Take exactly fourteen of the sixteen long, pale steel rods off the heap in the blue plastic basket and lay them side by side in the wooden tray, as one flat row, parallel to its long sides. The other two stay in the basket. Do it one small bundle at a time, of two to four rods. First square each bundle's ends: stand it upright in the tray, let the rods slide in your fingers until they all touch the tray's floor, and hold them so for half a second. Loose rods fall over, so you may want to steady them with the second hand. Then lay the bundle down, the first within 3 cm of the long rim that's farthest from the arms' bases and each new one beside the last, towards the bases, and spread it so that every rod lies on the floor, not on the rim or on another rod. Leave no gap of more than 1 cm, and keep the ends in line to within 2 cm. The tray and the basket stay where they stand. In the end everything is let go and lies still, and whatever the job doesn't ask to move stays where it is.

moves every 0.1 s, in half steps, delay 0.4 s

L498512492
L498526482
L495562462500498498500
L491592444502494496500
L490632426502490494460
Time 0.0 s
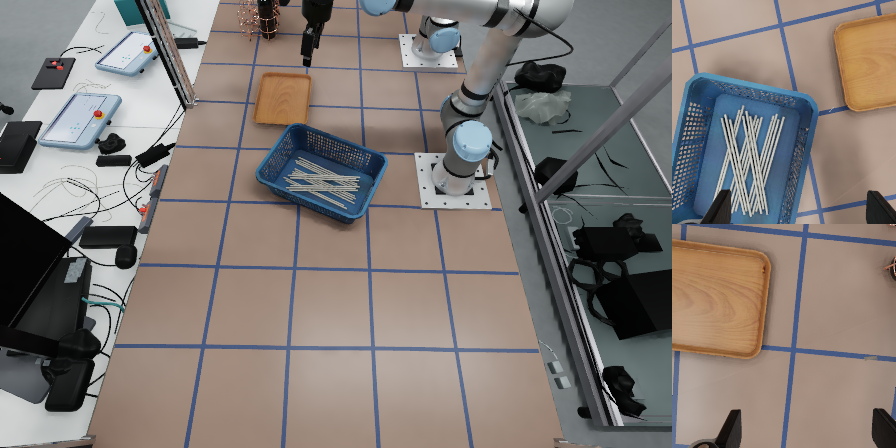C561 R477676592495600503492497600087 L490655468485599498522506597088

L488662412504486490460
L488686408504482488460
L488704408504480486490
L490714416504480486460
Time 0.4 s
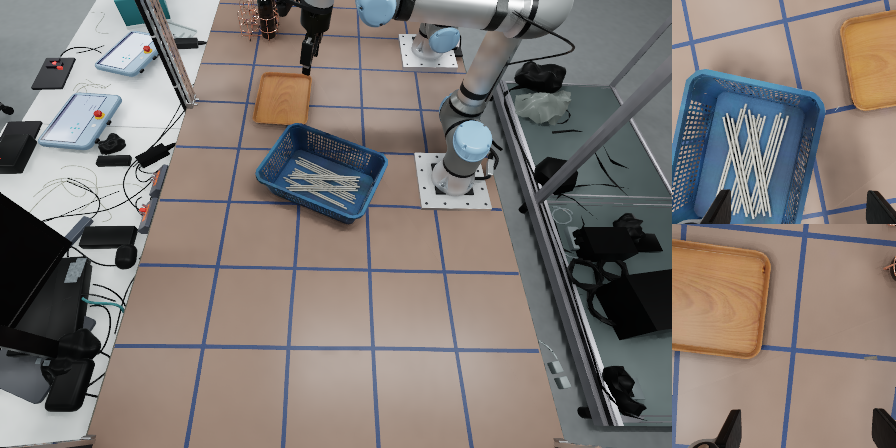C561 R477676592495600503492497600087 L489661465486599497521505598088

L492720422504478486473
L493724434504480486484
L495728442504480486484
L497724454504484490500
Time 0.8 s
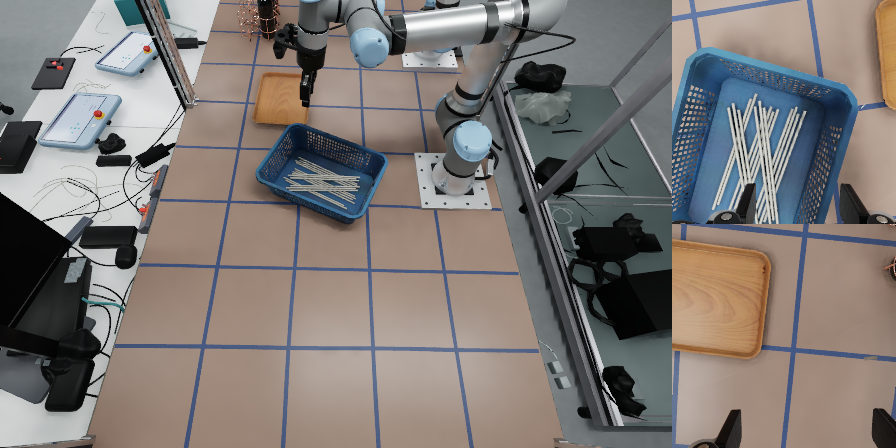C561 R477676592495600503492497600087 L487685453492600498514503599047

L497718464502490492500
L499696474502494496500
L502674482
L502638488
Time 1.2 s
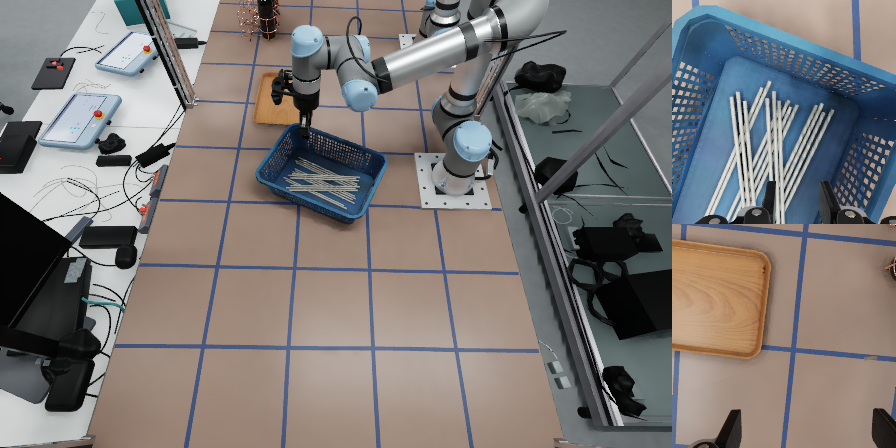C561 R477676592495600503492497600087 L486712445498600499506501600032

L502606494
L502576496
L502552498
L502534500
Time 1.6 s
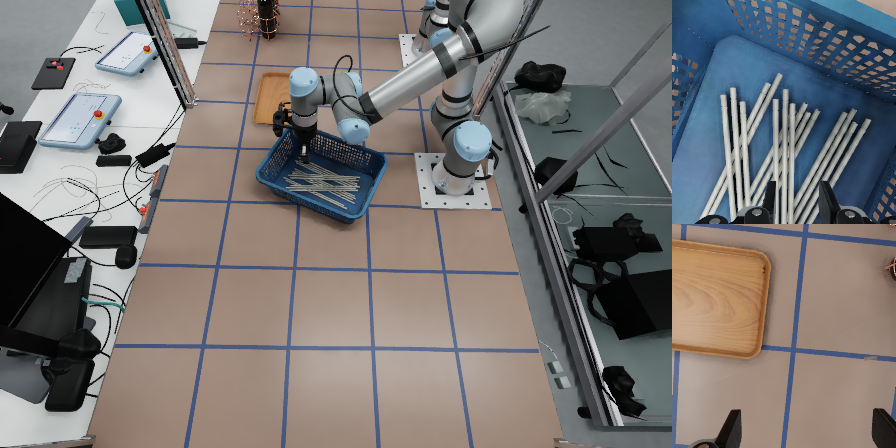C561 R477676592495600503492497600087 L486732442499600500503500600032

L500520500
L500512500
L500506500
hold
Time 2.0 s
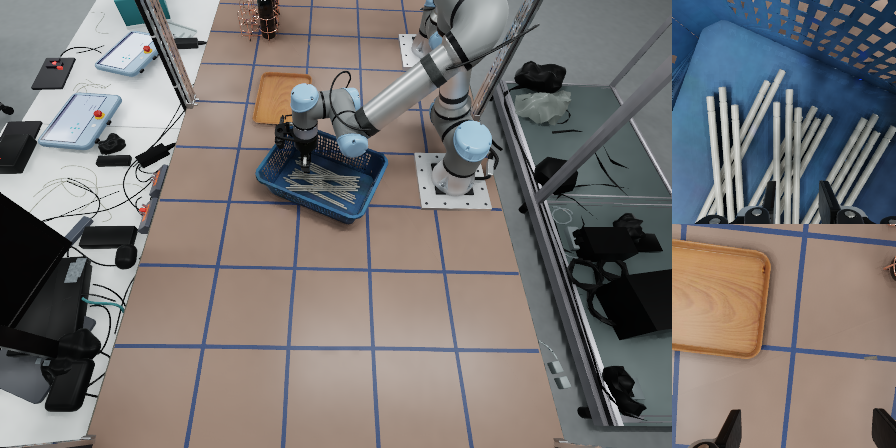C561 R477676592495600503492497600087 L486743441499600500503500600032

hold
hold
L502512494
L504524488
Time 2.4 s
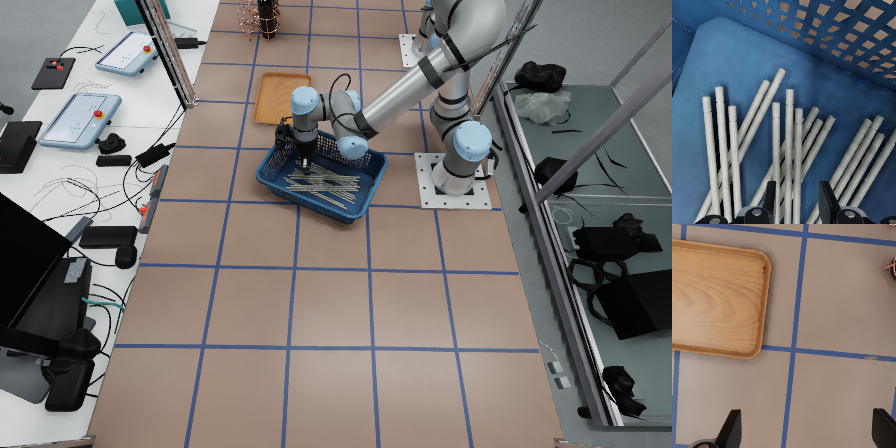C561 R477676592495600503492497600087 L486745441499600500503500600032

L504534488
L504542488
L504538492
L502534494
L502522496
L500514498
L500506500
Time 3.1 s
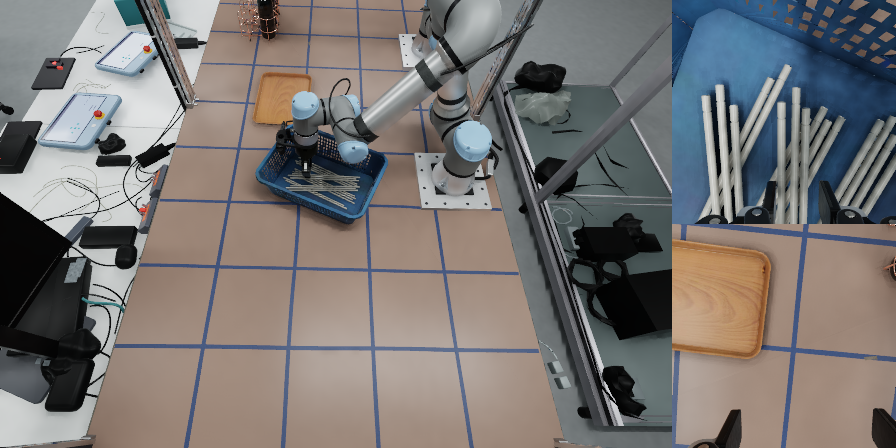C561 R477676592495600503492497600087 L486748440499600500503500600032

hold
hold
hold
L500500500500500500469
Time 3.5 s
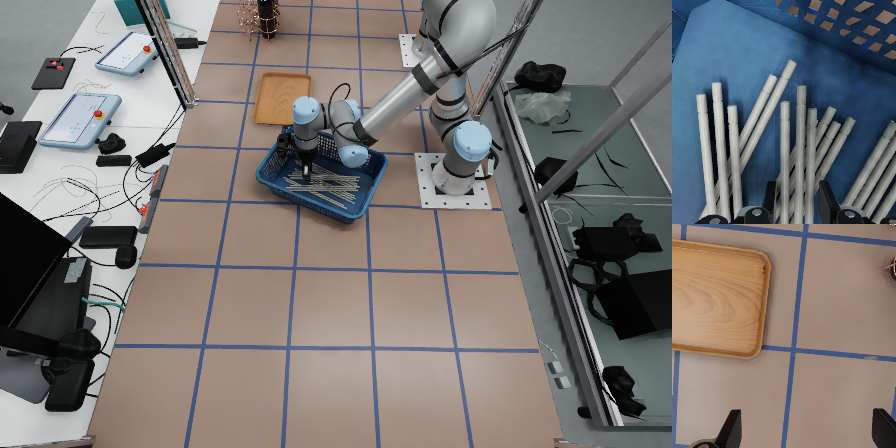C561 R477676592495600503492497600087 L487751440499600500503500600032

L500500500500500500469
L500500500500500500469
hold
L502496500500500500481
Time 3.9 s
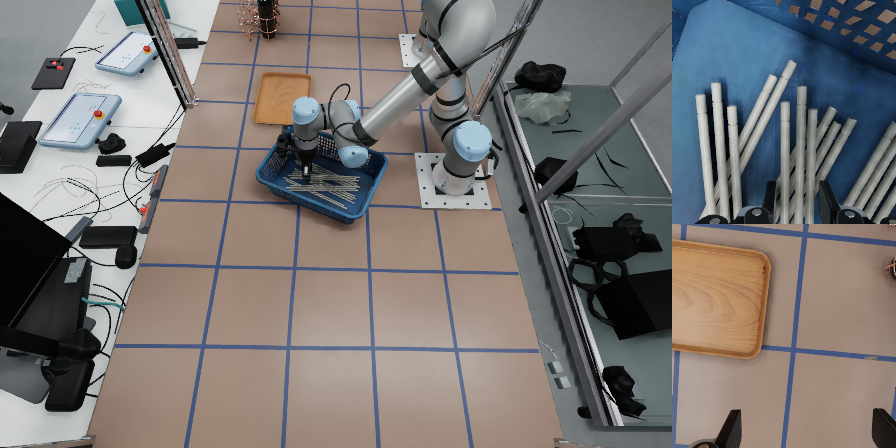C561 R477676592495600503492497600087 L487752440499600500503500600032

L502494500500500500481
L502494500500500500481
L500496498
L500496498
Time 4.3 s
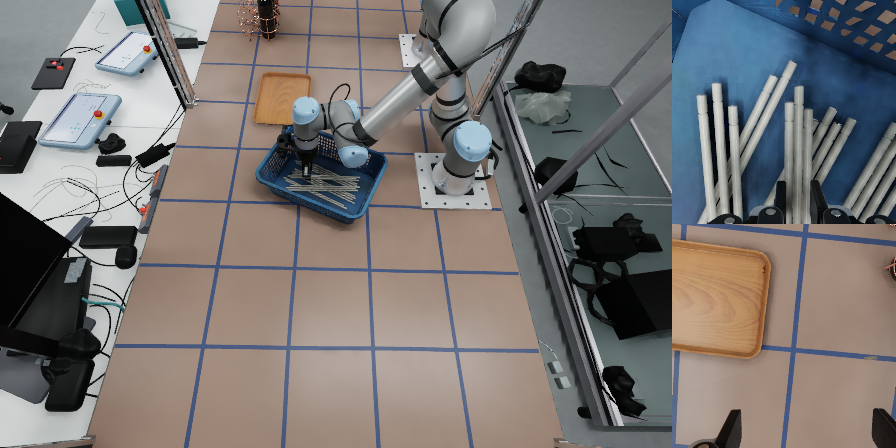C561 R477676592495600503492497600087 L487752440499600500503500600019

hold
hold
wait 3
R494512492498498502460 L498484502
R488526486496496502460 L498468502
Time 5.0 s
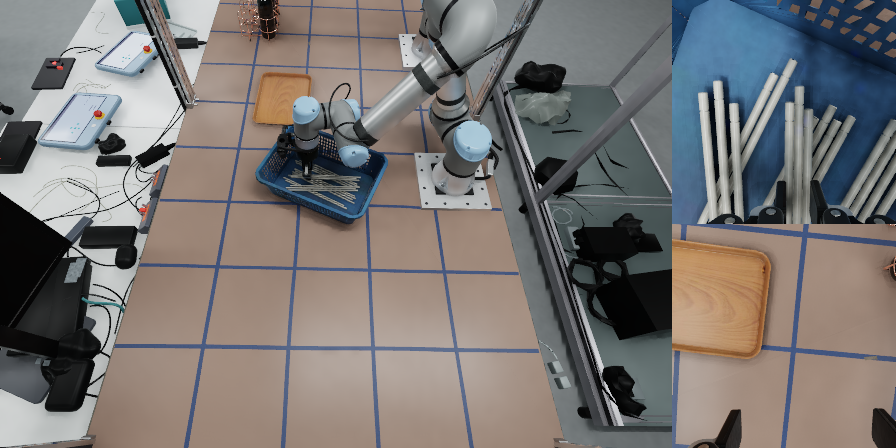C561 R477676592495600503492497600087 L487751439500600500503500600019

R479544474484484510460 L498426508
R471558465474472517490 L498390514
R471562463465460525460 L495348534500500502490
R471558463457454529470 L493320550500498506490
R473552465453450533485 L488308578499496524490
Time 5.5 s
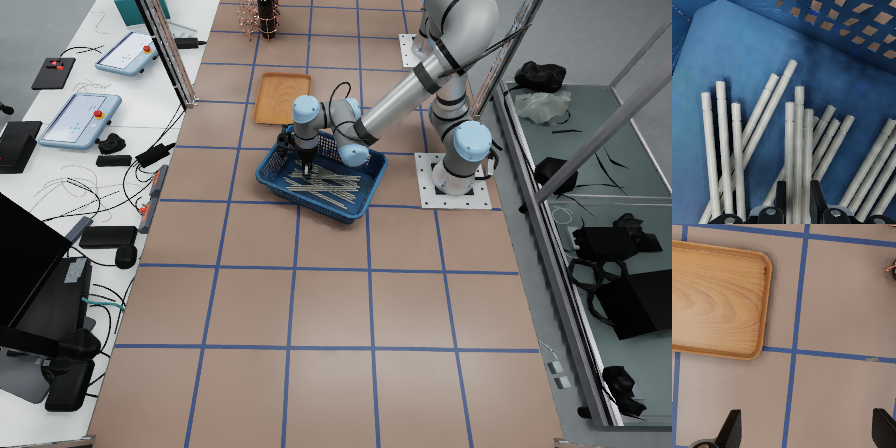C561 R477677592495600502491498600084 L487749439500600500503500600019

R475548465453448535488 L484306602497494540490
R477546466451448535492 L479318631493492564490
R479544466451446535500 L473330653492490584490
R479542464451446535500 L470354675492488596490
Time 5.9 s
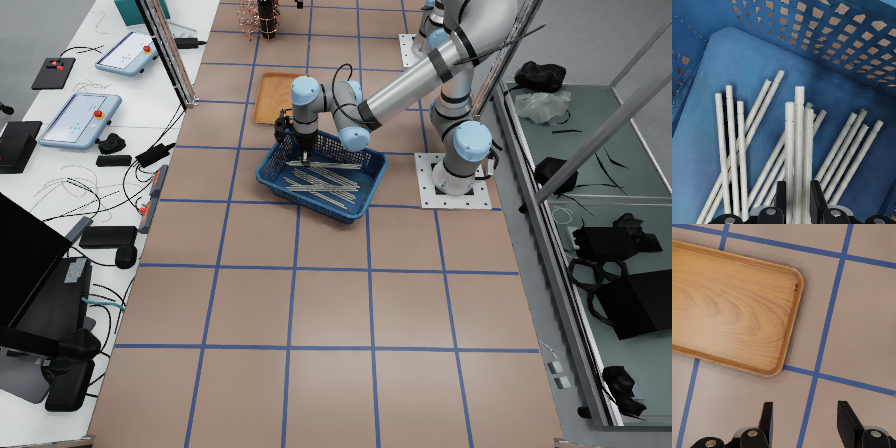C561 R473685587487598487477510597046 L486733443498600500503500600019

R481542464451446535500 L468370691492488606490
R481544464451448535500 L469392705492488610490
R483544464451448535500 L469408715494486612490
R483544462451448535500 L469430723494486612490
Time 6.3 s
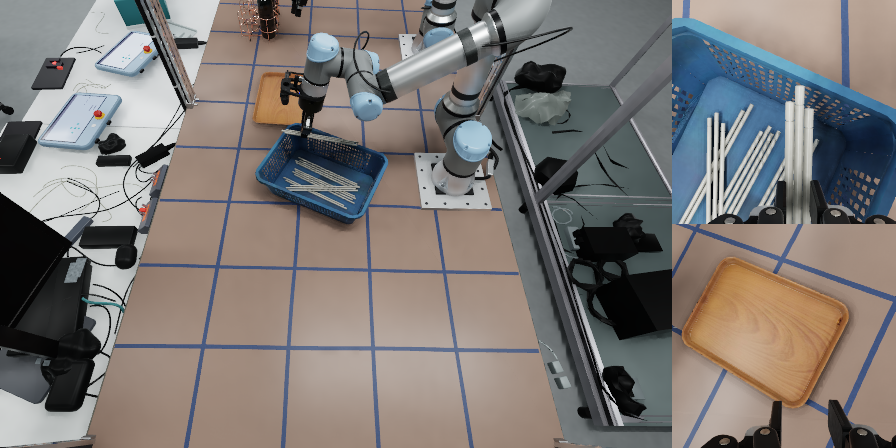C561 R470691582479590461451525584036 L483709459471596496499504600019

R485542462451448535500 L471450727494486612490
R487542462451448535500 L473474731494486612490
R489542460449448533500 L477494731494486612490
R491540460449448533500 L481518722496488600490
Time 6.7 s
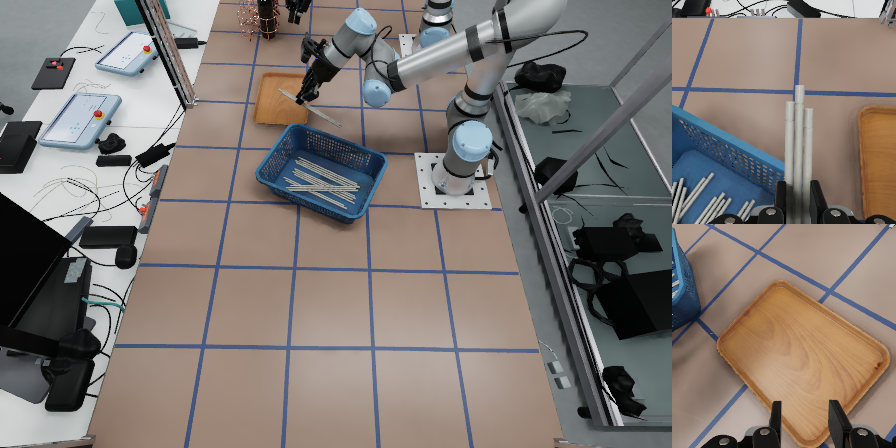C561 R469696578479578441433532567036 L478698480436576490493507600019

R489538458449448533500 L485540714496490590490
R491536458449448535500 L490562686499492566490
R491536458449448535500 L494574660499494546490
R493536456449450535500 L497574618501496526490
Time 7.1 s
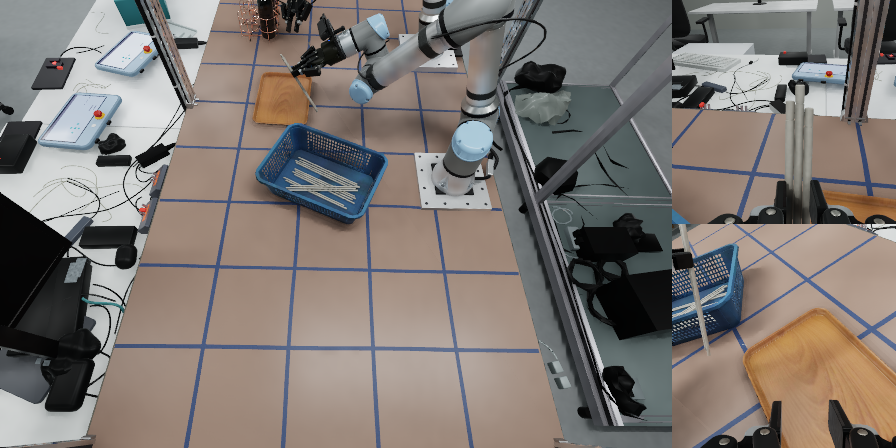C561 R467702572486559420414532539036 L471692511407534484484504599019

R495534454449450535500 L496566588500498514490
R499538440451450533500 L497552558500498508490
R502540428451450533500 L499538540
R508546406461460525500 L499526524
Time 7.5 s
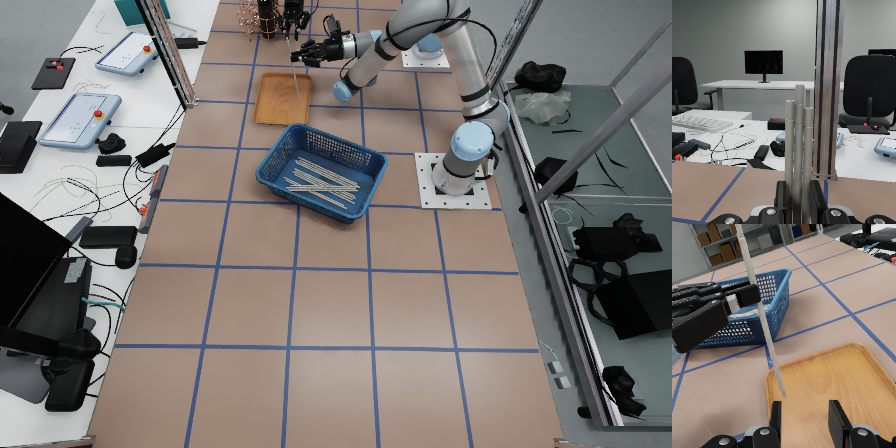C561 R467706568497542409405526516036 L469697531402509481481501598019

R513550386470472519500 L500518514
R517546376482484510500 L500512508
R521542371490492506500 L502508504
R520532390496496504500 L502506502
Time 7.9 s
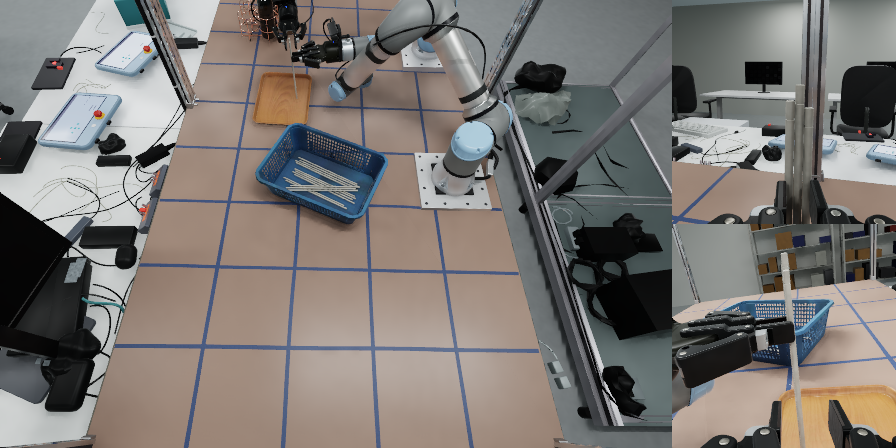C561 R467711561513523404401513490036 L469704539402505480480500598019

R518524408 L502504502
R515516434 L502504500
R511510452
R507506470
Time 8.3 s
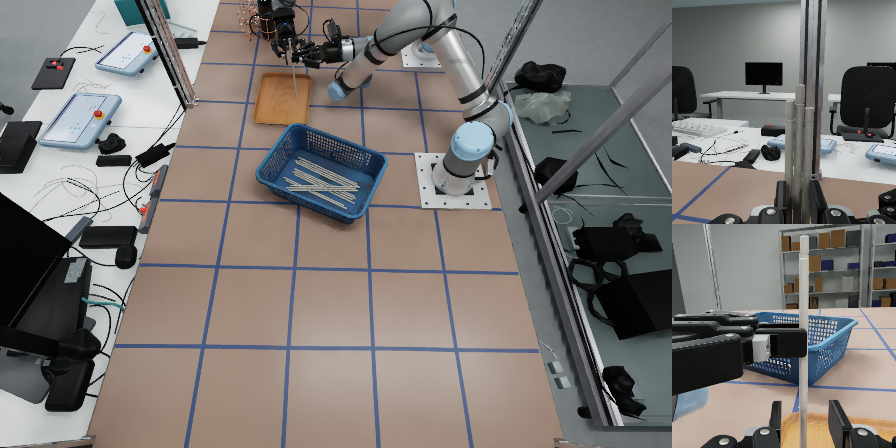C561 R468716547520515403402506481036 L469705540402504480480500598019

R504502482
R502500490
R500500494
hold
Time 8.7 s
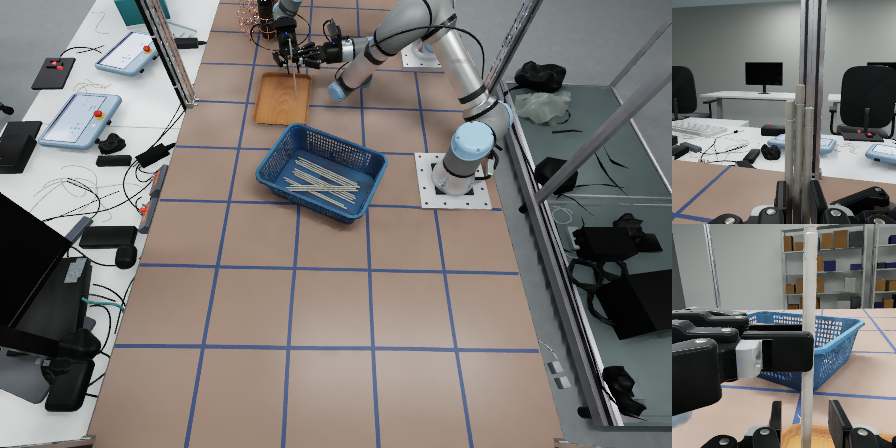C561 R470719538521515403402505480036 L469705541402504480480500598019

hold
hold
hold
hold
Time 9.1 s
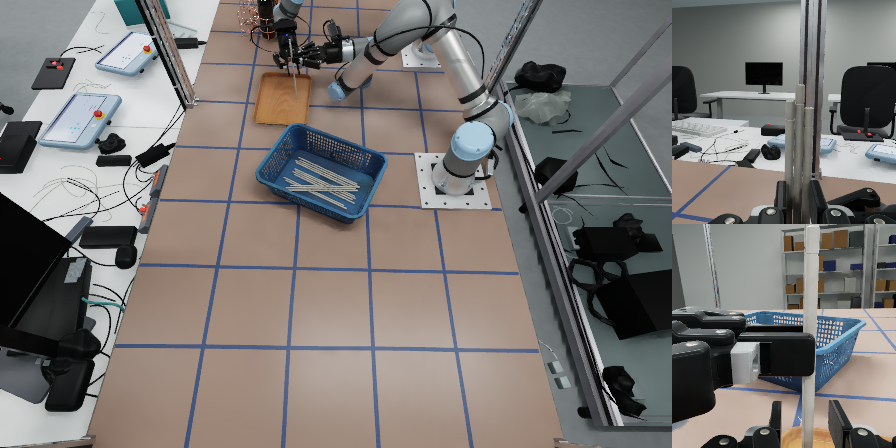C561 R470719537521515403402505480036 L469705541402504480480500598019

hold
R500494500500500500473 L498502500
R500490500500500500473 L500506500
R500492500500500500473 L500508500
R500492500 L500508502
R500496500500500500480 L500508502
R500496500500500500495 L500506502
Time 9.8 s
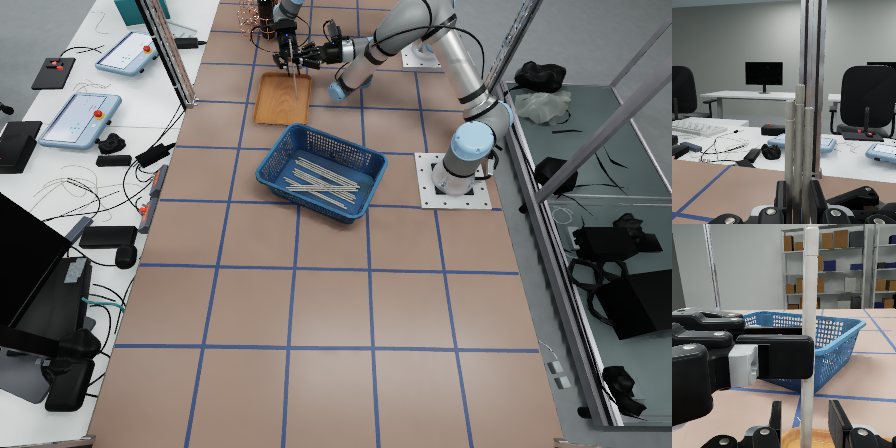C561 R470719536521515403402505480036 L469706540402505480480500598019

hold
hold
hold
L500500500
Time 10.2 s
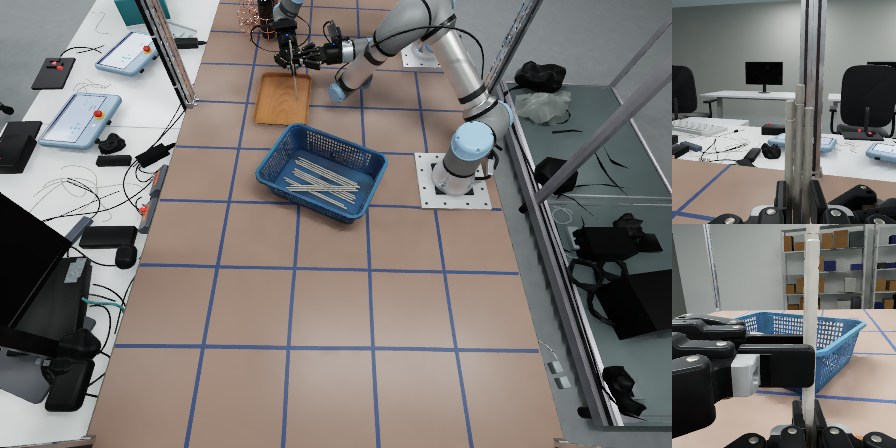C561 R471718536521515403402505480009 L469706540402505480480500598019

hold
L500500500500500500514
L498500500500500500505
L496500498500500500505
L492500498500500500505
L492500498
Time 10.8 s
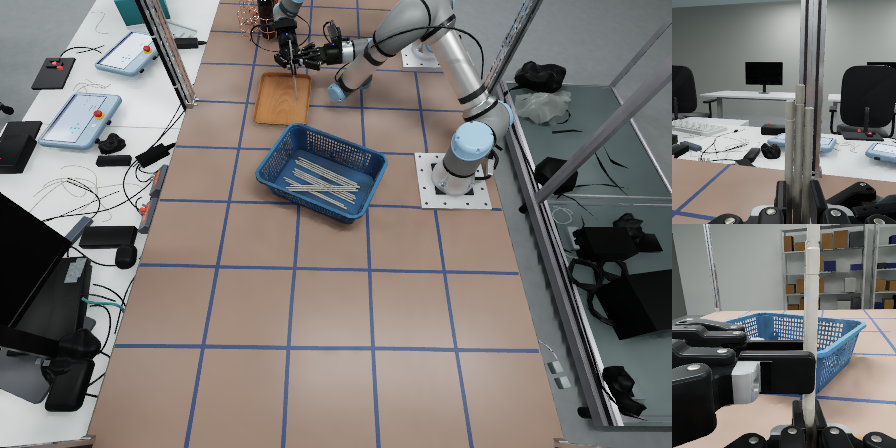C561 R471718536521515403402505480009 L469707541402504480480500598019

L494500498
L496500498
hold
hold
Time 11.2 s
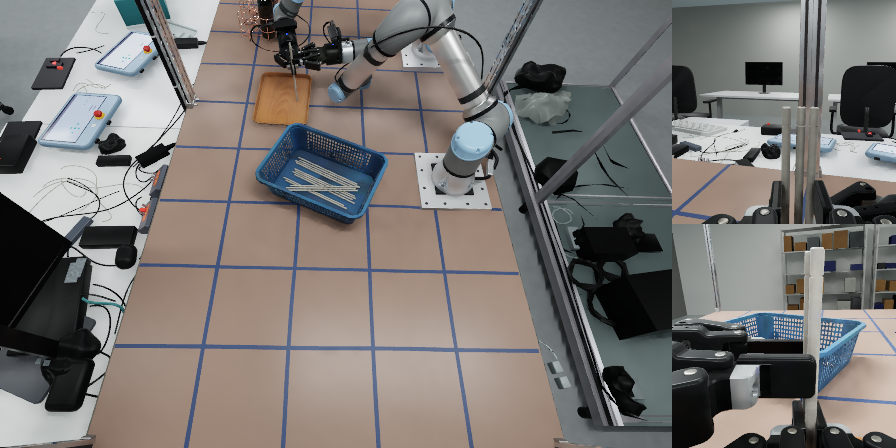C561 R471718536521515403402505480009 L469707541402504480480500598024

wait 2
R500502500500500500491 L500500500500500498477
R500502500500500500491 L500500500500500500477
R500502500500500500491 L500500500500500500477
hold
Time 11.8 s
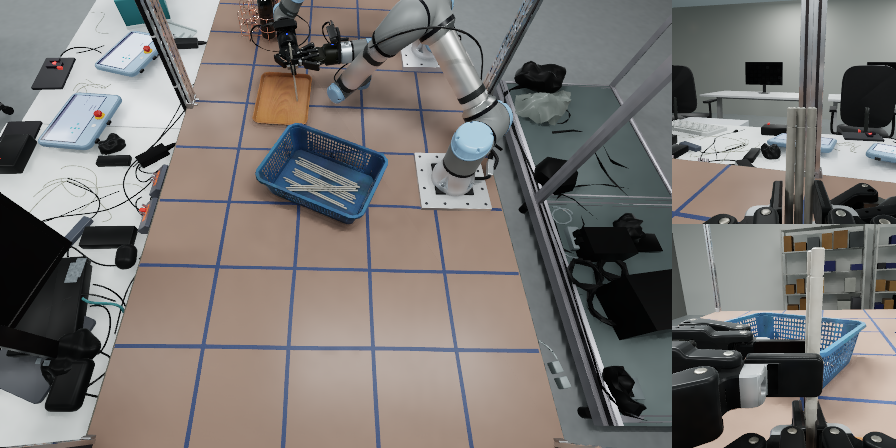C561 R471718536521515403402505480009 L468707540402504480480500598023

R500502500500500498493 L500498500500500500482
R500502500500500498493 L500498500500500500482
R500500502500500498529 L500498500500500500482
R500500502500500498529
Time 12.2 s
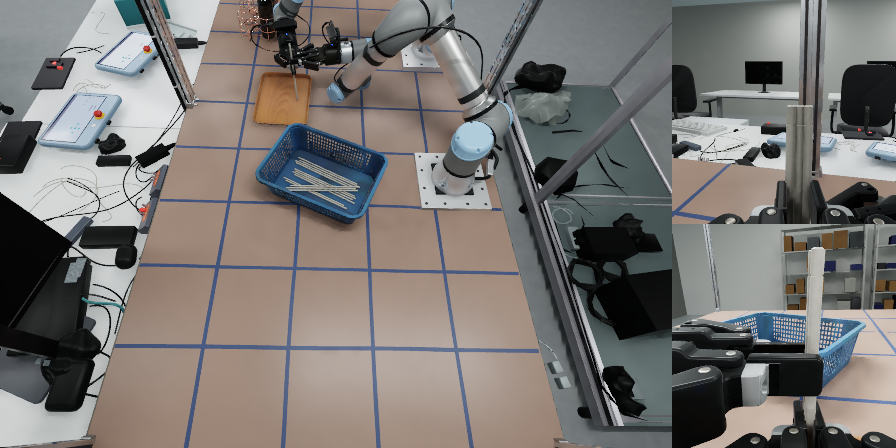C561 R470718536521515403402505480007 L468707540402505480480500598018

R488498520500500500529 L494486494504498496490
R477496537500500500529 L490476488508494494490
R465492563500500502525 L467478471520482482490
R460488583500500502510 L447482453529472469490
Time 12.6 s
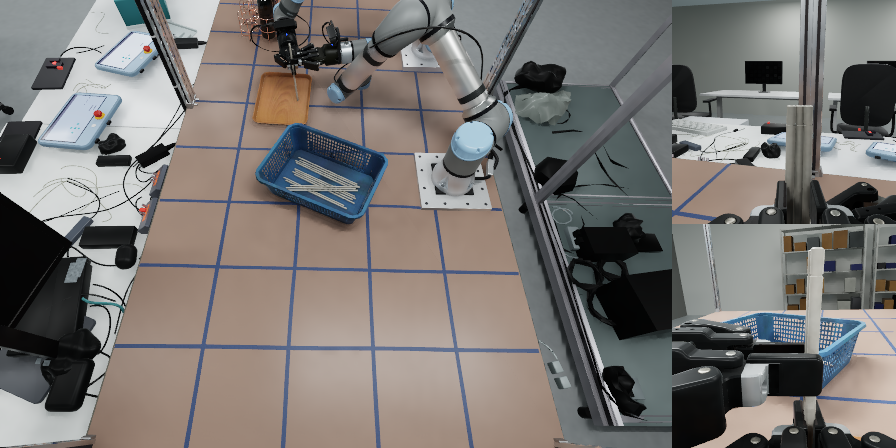C561 R470718536521514403402505480007 L468707540402505480480500598018

R466488581 L419500440543460455490
R474488575 L398518430553450445490
R481490556 L382540433561442439490
R487492542 L373554437565436435490
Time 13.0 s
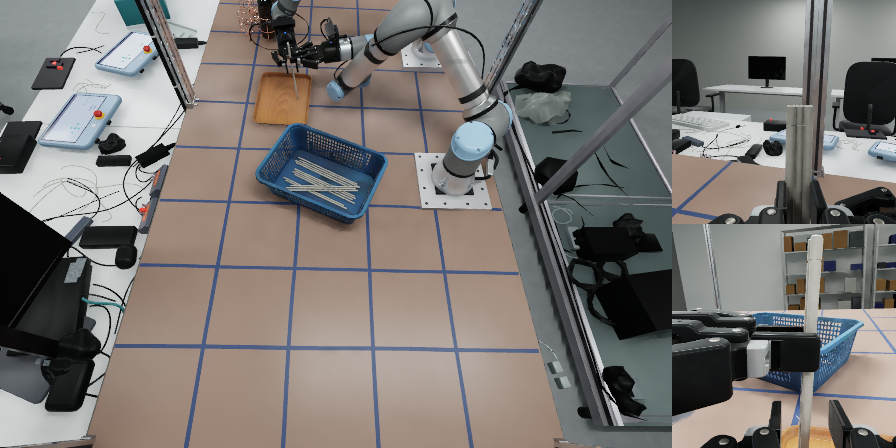C561 R468718540521514403402506480036 L466705539403509478477497597018

R491494528 L373574445569430432490
R494496516 L373588451570426430490
R496498510 L383604461574420428490
R498498504 L393614466576416426490
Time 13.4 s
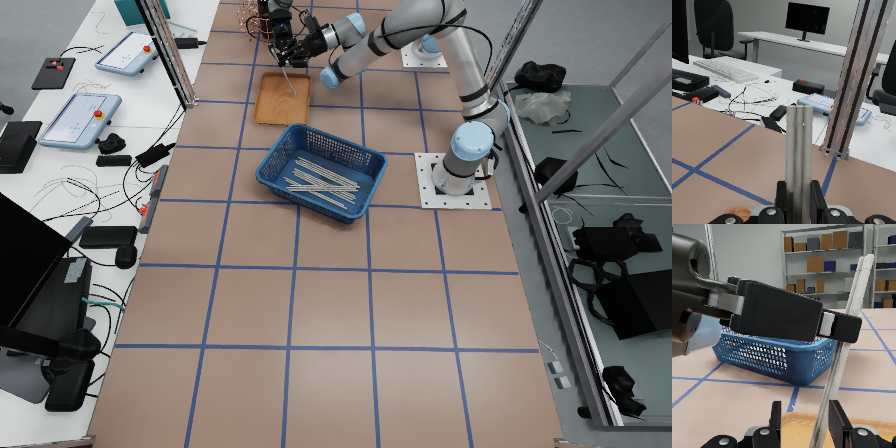C561 R465716549521515403402506480036 L453707532414537465457484589018

L413628478578414426490
L432640488578414426490
L462638493575418432490
L488632498571422438490
